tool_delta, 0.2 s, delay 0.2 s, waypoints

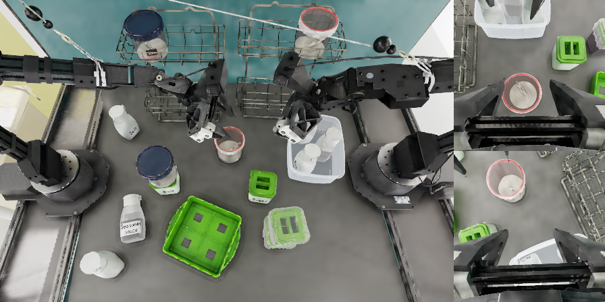R 128 514 346, -46 86 22, 44 1 90, 62. L 0 521 340, 71 69 -10, -14 0 -99, 63. Camera 701, -1 89 45, 100 1 0

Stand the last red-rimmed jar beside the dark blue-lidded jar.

R504478537499503497501 L449485490503501497501
